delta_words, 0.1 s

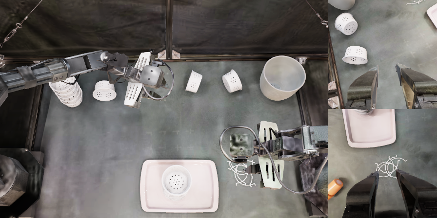R 200 799 198, -32 95 3, 8 -1 100, 26. L -7 826 408, 70 71 -9, -32 20 -93, 28. Camera 955, -1 92 40, 100 1 0

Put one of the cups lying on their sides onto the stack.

R right 0 open 2 L right 1 down 24 away 28 tipnear 1 tipright 3 open 1
